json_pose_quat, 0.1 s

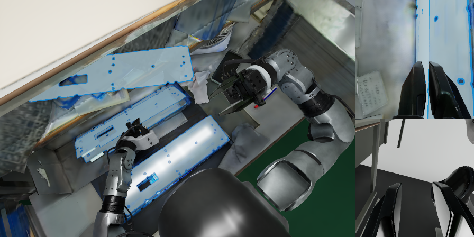R 188 -136 368, 6 100 7, -96 8 -25, 31. L 370 -7 69, 59 -66 -46, -58 5 -81, 5. Camera 118 19 718, 26 -20 -94, -62 -79 0
{"right": {"position": [0.188, -0.136, 0.368], "rotation": [0.594, -0.525, 0.433, 0.428], "gripper": 0.031}, "left": {"position": [0.370, -0.007, 0.069], "rotation": [0.084, -0.461, 0.720, -0.511], "gripper": 0.005}}

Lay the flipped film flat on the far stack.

{"right": {"rotation": [0.594, -0.525, 0.434, 0.429]}, "left": {"position": [0.369, -0.012, 0.071], "rotation": [0.080, -0.458, 0.720, -0.514], "gripper": 0.017}}
